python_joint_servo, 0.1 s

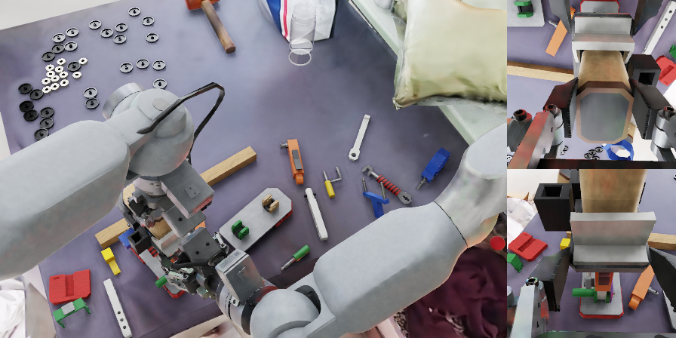R joints 14 57 -86 116 90 12 64, 515 10 198, 83 27 -49, 31 -95 0, 66. L joints -49 -77 88 -83 -11 -9 68, 542 19 262, 18 6 -98, -33 95 -1, 42. Camera 107 52 1030, 50 -23 -84, -42 -91 0
right.servo_j([0.253, 0.990, -1.496, 2.024, 1.566, 0.206, 1.117])
right.gripper.move(0.066)
left.servo_j([-0.859, -1.345, 1.541, -1.456, -0.191, -0.149, 1.186])
left.gripper.move(0.042)

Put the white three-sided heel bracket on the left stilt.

right.gripper.move(0.052)
left.servo_j([-0.859, -1.345, 1.541, -1.455, -0.191, -0.151, 1.186])
left.gripper.move(0.054)
